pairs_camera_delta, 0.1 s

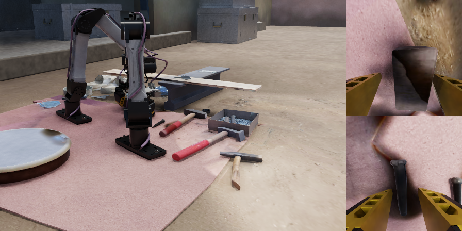R -122 -6 1521, 18 89 43, 71 18 -68, 49. L -191 -57 1680, -11 92 37, 82 -13 56, 94. Camera 454, 0 -96 -29

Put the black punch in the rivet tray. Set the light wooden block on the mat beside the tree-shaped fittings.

R: position x=+0 y=+2 z=+6 rotation rx=+0.8 ry=-0.8 rz=-0.3 grip=-1 | L: position x=+6 y=+0 z=+5 rotation rx=+0.8 ry=+1.0 rz=-1.8
